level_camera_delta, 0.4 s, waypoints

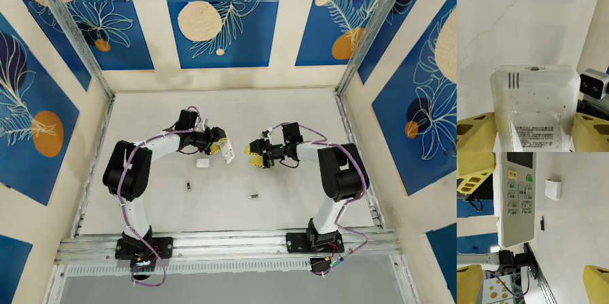R 74 850 489, -96 29 -1, 29 96 1, 76. L -30 855 557, 82 55 19, 51 -83 22, 53. Camera 956, -1 86 51, 100 1 0

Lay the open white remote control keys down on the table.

R517510457560446468501 L479519475497518566459
